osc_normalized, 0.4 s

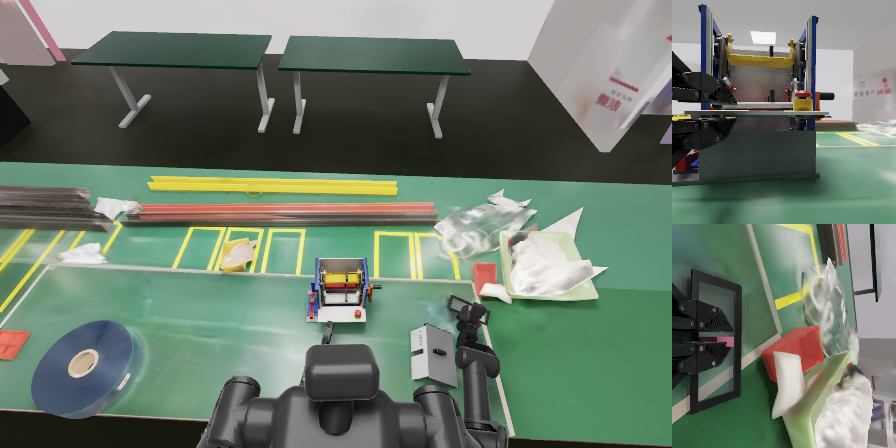R 508 -563 47, 77 -36 -53, -43 -90 0, 12. L 384 34 118, 98 -20 -2, -2 0 -100, 18. Camera -105 0 1324, 64 2 -77, 4 -100 1

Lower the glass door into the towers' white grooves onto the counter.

[0.108, 0.385, 0.426, -0.048, -0.038, 0.446, 1.00, 0.000, 0.000, 0.000, 0.000, 0.000, 0.000, 0.65]
